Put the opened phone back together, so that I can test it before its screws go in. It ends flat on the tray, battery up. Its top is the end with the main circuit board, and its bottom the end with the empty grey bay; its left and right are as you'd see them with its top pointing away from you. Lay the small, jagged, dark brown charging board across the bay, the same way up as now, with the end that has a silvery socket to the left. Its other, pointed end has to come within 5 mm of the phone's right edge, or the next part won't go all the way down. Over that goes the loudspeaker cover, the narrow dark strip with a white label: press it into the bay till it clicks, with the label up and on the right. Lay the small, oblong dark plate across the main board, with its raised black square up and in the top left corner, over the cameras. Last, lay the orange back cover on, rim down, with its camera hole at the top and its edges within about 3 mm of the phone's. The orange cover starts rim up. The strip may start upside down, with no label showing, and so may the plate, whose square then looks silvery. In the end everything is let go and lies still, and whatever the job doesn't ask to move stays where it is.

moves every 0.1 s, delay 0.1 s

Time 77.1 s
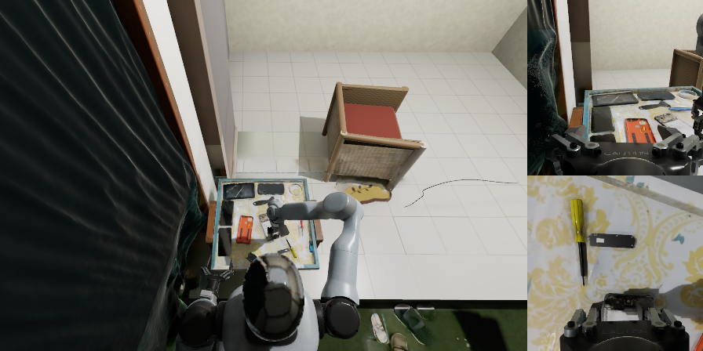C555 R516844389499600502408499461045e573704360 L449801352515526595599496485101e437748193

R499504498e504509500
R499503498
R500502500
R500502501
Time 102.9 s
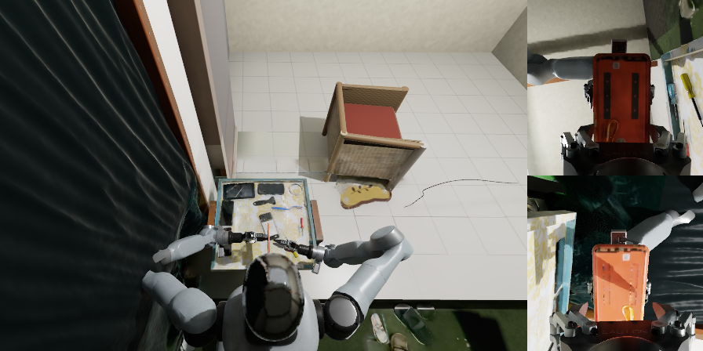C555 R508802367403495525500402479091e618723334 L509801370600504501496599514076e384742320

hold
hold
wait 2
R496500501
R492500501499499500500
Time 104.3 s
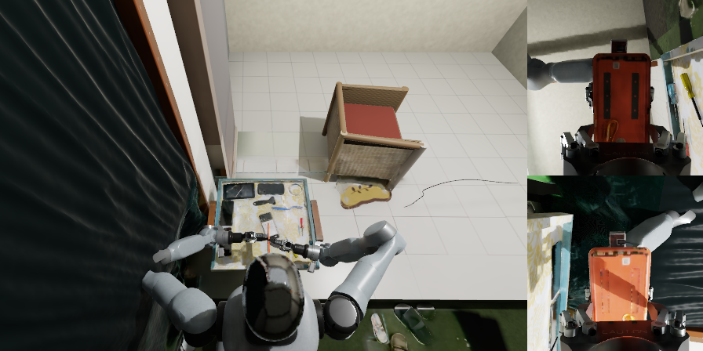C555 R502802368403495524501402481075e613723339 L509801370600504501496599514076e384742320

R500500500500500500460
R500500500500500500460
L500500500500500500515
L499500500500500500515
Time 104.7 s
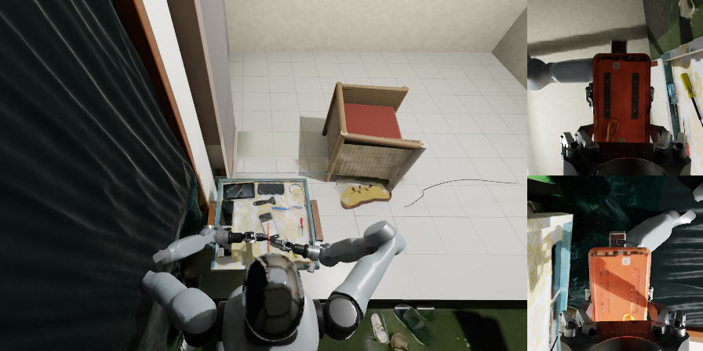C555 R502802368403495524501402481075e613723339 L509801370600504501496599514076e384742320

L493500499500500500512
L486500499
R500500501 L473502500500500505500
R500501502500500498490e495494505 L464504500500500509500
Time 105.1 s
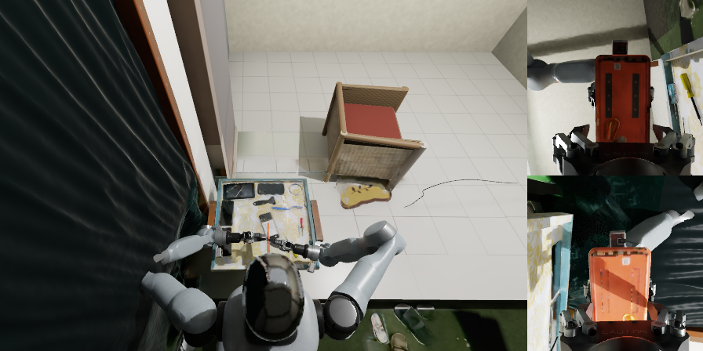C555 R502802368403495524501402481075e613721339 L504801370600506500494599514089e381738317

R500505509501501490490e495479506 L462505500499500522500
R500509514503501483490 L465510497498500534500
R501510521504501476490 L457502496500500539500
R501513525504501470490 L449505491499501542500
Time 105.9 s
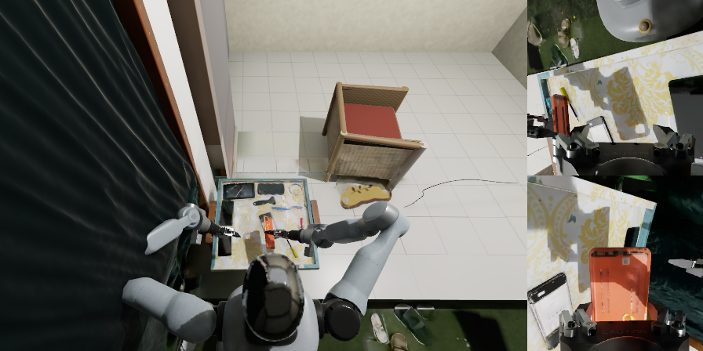C555 R505815384421554528440424475075e601692345 L464810371553585501416552513089e371707305

R500512527503498469490 L494503494499501504500e504486506
R499512527502496468490 L500500498e504486505
R500512530502496468490 L499502497
R499511532502495469490e444496513 L500501497
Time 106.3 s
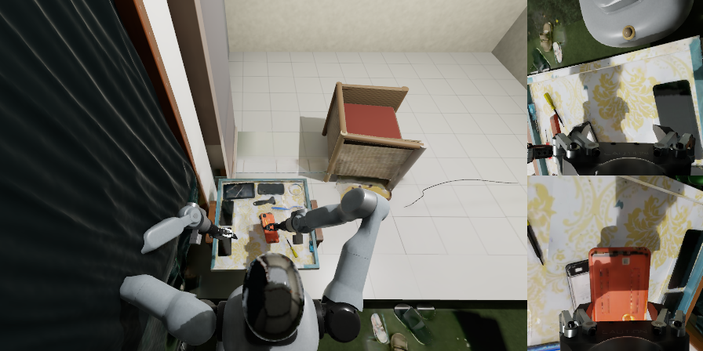C555 R507823395459587527410466471075e577680352 L461811369547588500412546513089e373700307

R500515529501496472490e457512513
R498518527500497476490 Le506486507
R497529516500498486490 Le507482509
R496535511501499494490e497542514 L499501499
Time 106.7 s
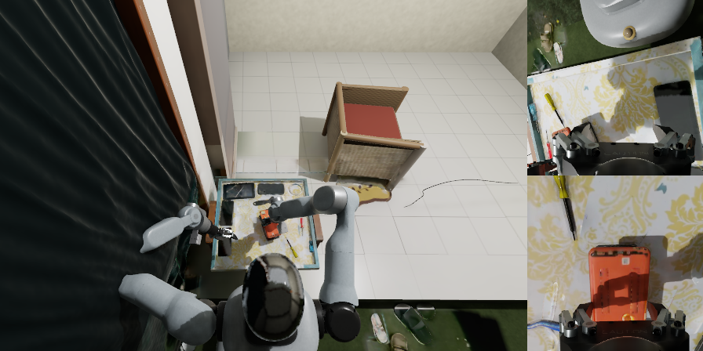C555 R506831405488596526406498466075e560684357 L461811369547588500412546513089e374698308

R504531503500500497490e516540511
R499519500
R499507502 Le507484507
R500502502e506507501 Le507485507
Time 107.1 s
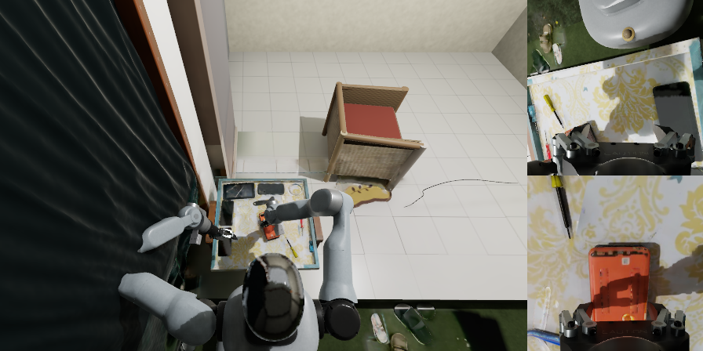C555 R507840405491596525406500466075e561694360 L461811369547588500413547513089e374696309

Re506505501 L498501500
hold
hold
hold
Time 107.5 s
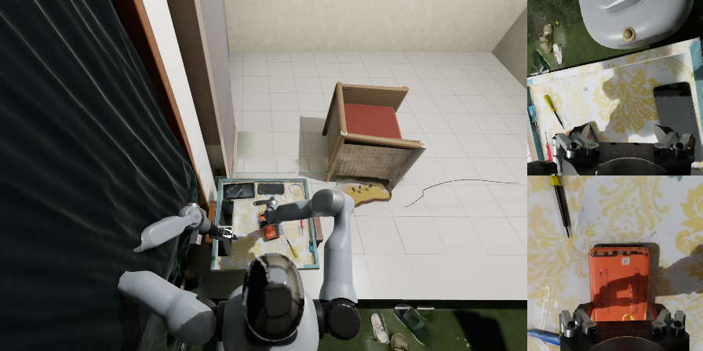C555 R507841405491596526406500466075e562695360 L461811369547588500412546513089e376694310

hold
hold
hold
hold
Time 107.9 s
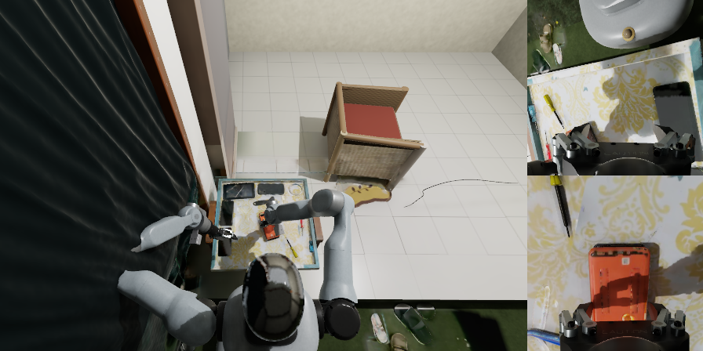C555 R507841405491596526406500466075e562695360 L461811369547588500412546513089e376693311

R500503500
R500505500
R500507500e515518502
R500507501e519522501
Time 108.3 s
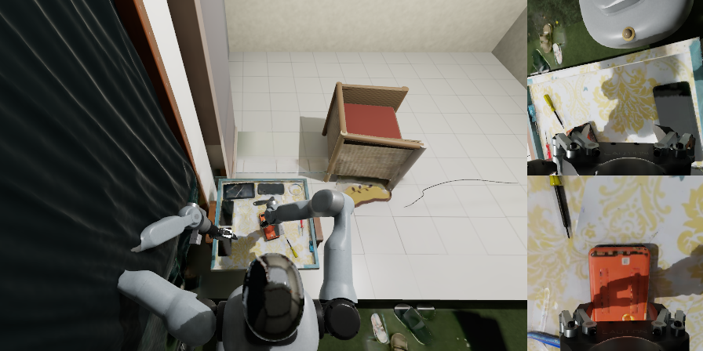C555 R508842406492596526406501465075e563698360 L461811369547588500412546513089e376693311

R498507498
R497505499
R499503500e510513500
R499502500e514515499
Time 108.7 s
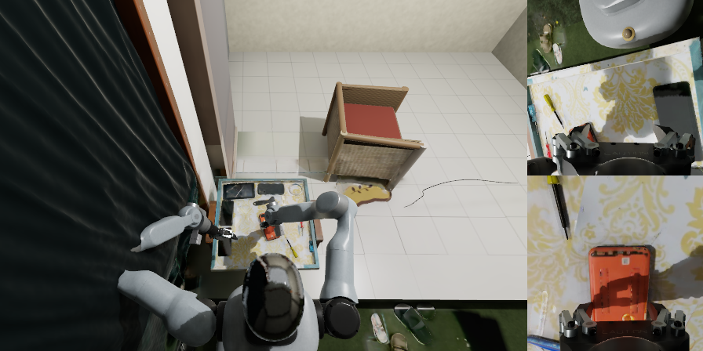C555 R508844405491596526406501466075e567703361 L461811369547588500412546513089e376693311

R499501499
R498500499
hold
hold
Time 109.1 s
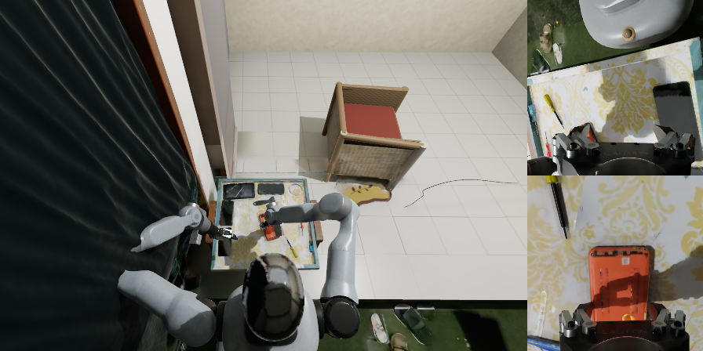C555 R507845405491596526406500466075e570706361 L461811369547588500412546513089e376693311

hold
R499500499499501500490
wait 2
Re505506500
Re505506500
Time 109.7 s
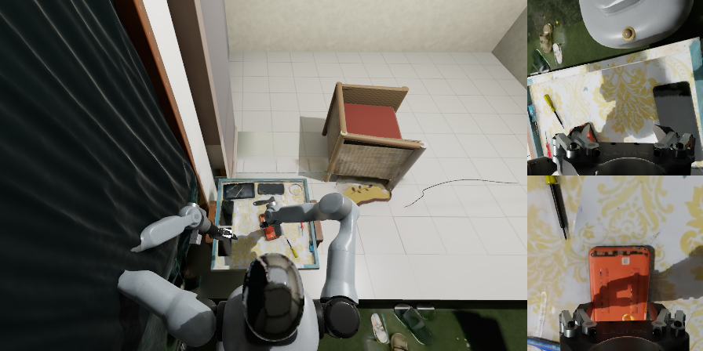C555 R507845405491596525406500467075e570706361 L461811369547588500412546513089e376693311

hold
hold
hold
R500500500500500500514
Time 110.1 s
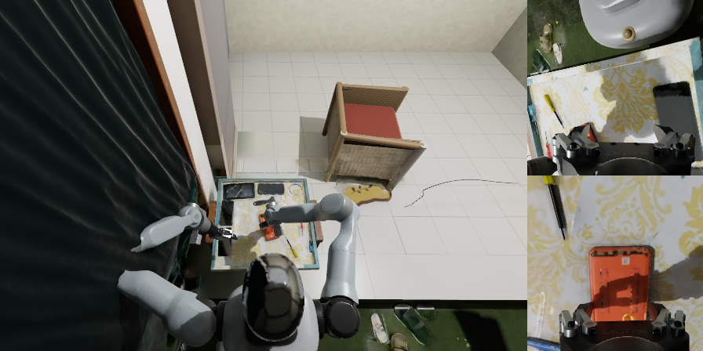C555 R507845405491596525406500467075e571707360 L461811369547588500412546513089e376693311

R500500500500500500511
R500500500500500500509
hold
hold
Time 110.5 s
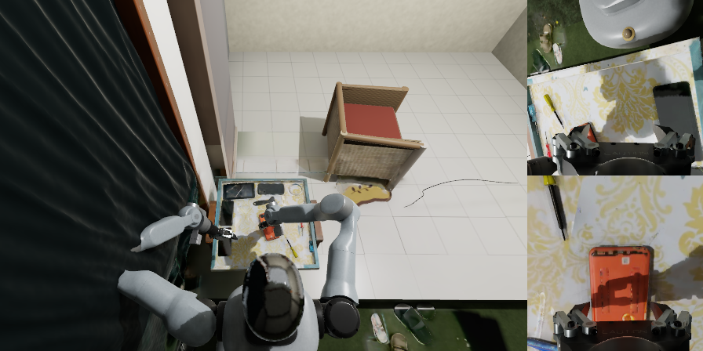C555 R507845405491596525406500467085e572707360 L461811369547588500412546513089e376693311

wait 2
R500496500
R500493500
R501481500
R502471499e519488495
R513471499501500503500e534488490
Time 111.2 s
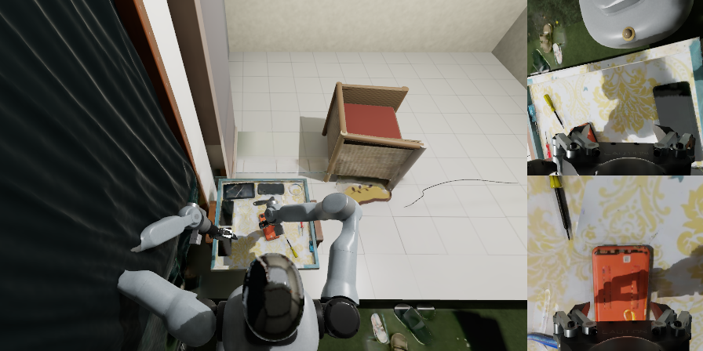C555 R508838405492597525406501467085e577704358 L461811369547588500412546513089e376693311

R523477496500499506500
R537479493499499508500
R544477493500499509500
R544480493499500507500
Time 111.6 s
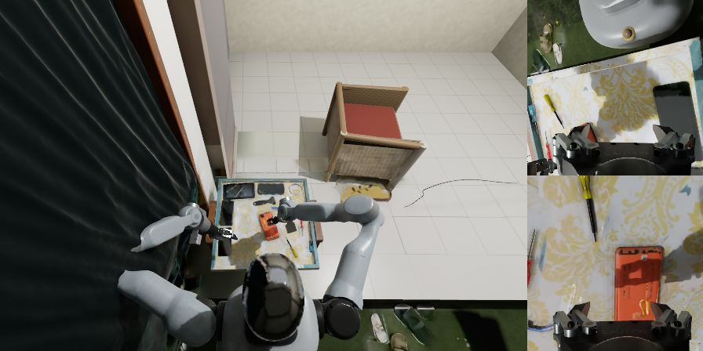C555 R522828404481595525406490466085e594698351 L461811369547588500412546513089e376693311

R537482492499499507500
R522488496500499505500
R513495497
R501497497
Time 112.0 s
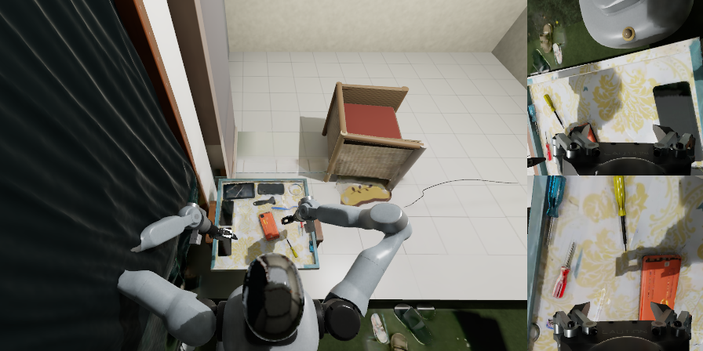C555 R533824402475594525407484466085e607695342 L461811369547588500412546513089e376693311

R500498499
hold
hold
hold
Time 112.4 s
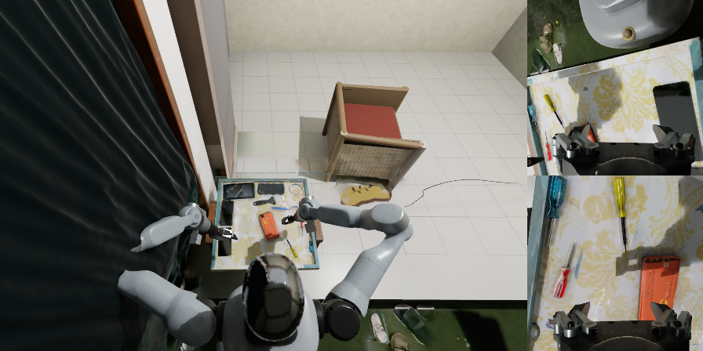C555 R533823402475594525407484465085e608695342 L461811369547588500412546513089e376693311

hold
hold
hold
hold
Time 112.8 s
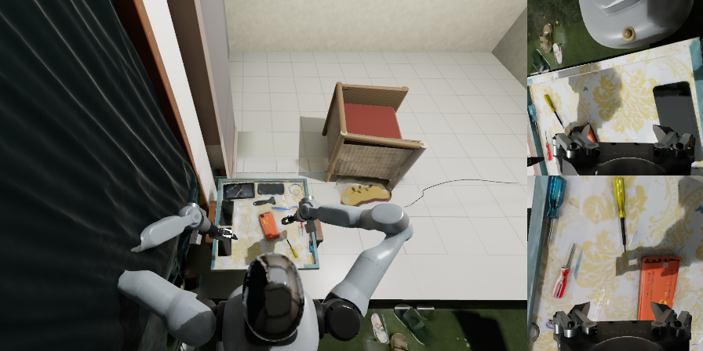C555 R533823402475594525408484465085e608695341 L461811369547588500412546513089e376693311

hold
hold
hold
hold
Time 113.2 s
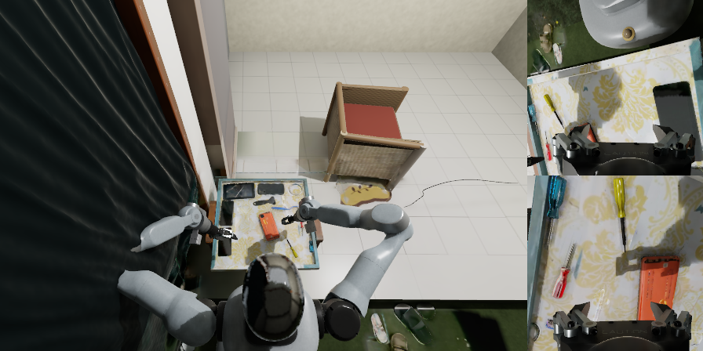C555 R533823402475594525408484465085e608695341 L461811369547588500412546513089e376693311

hold
hold
hold
hold
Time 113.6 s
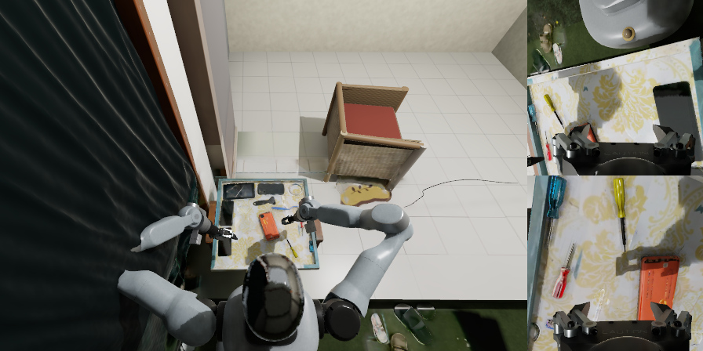C555 R533823402475594525408484465085e608695341 L461811369547588500412546513089e376693311

done
